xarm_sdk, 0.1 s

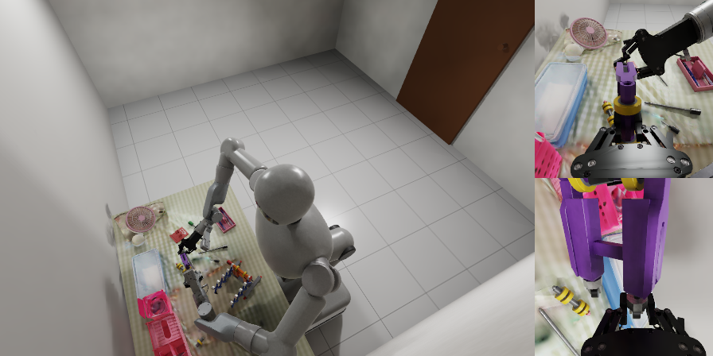R 454 -275 211, 85 30 -43, 52 -34 78, 22. L 444 -144 244, 9 -93 -35, -100 -9 1, 15. Camera 327 463 1615, -26 -56 -79, -90 43 0
right.set_servo_cartesian([454.0, -275.0, 211.1, 118.8, -26.6, 95.8])
right.set_gripper_position(267)
left.set_servo_cartesian([443.6, -144.0, 243.7, 179.1, -69.6, -83.8])
left.set_gripper_position(182)

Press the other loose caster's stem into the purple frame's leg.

right.set_servo_cartesian([455.7, -268.8, 214.4, 118.6, -26.7, 96.0])
right.set_gripper_position(208)
left.set_servo_cartesian([443.8, -143.6, 243.7, 179.2, -69.6, -83.8])
left.set_gripper_position(0)
